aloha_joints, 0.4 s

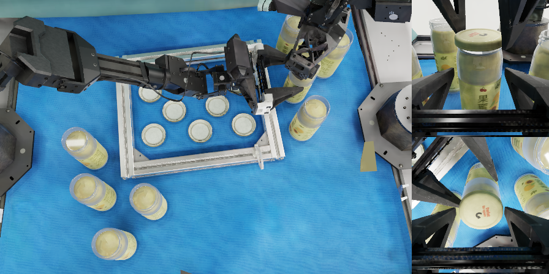R joints -26 -15 36 1 68 13, 108 -232 148, -1 1 -100, 78 -63 -1, 62. L joints 12 50 -6 14 -46 -10, 107 -215 96, 4 -100 2, -100 -4 1, 62. Camera -255 -12 784, 32 -1 -95, -6 -100 -1
[0.208, 0.865, -0.102, 0.246, -0.804, -0.183, 0.98, -0.445, -0.262, 0.632, 0.023, 1.192, 0.230, 0.98]

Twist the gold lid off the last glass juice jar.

[0.202, 0.927, -0.201, 0.263, -0.751, -0.200, 1.00, -0.448, -0.258, 0.654, 0.023, 1.177, 0.223, 1.00]
